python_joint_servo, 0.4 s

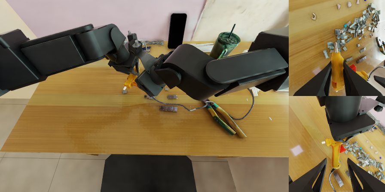R joints -72 23 95 -129 -58 -54 65, 459 24 123, 41 40 -82, 79 -61 9, 54. L joints 65 -34 -77 106 94 44 -65, 532 67 76, 4 -38 -92, -38 -86 34, 25. Torso joints 120. Base. Camera 220 26 431, 50 0 -86, 0 -100 0
right.servo_j([-1.248, 0.394, 1.662, -2.247, -1.015, -0.943, 1.128])
right.gripper.move(0.054)
left.servo_j([1.137, -0.592, -1.345, 1.858, 1.635, 0.768, -1.137])
left.gripper.move(0.025)
torso.move(0.120)
base.move(0.000, 0.000, 0.000)

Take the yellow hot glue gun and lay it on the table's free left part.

right.servo_j([-1.265, 0.490, 1.614, -2.288, -1.044, -0.863, 1.133])
right.gripper.move(0.055)
left.servo_j([1.137, -0.689, -1.335, 1.881, 1.635, 0.752, -1.137])
left.gripper.move(0.000)
base.move(0.000, 0.000, -0.001)
